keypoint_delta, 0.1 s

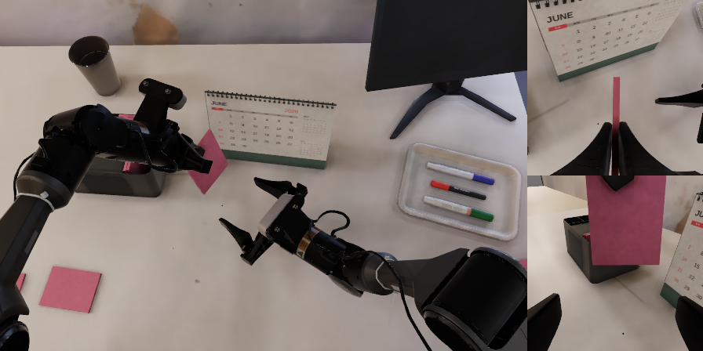R -50 713 300, -78 20 59, 60 0 80, 90. L -127 628 355, 46 83 32, 81 -24 -53, 5. Camera 849, -2 90 44, 100 2 0

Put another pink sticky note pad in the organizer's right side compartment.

R561485474514522526529537501 L454487503468499545472494531
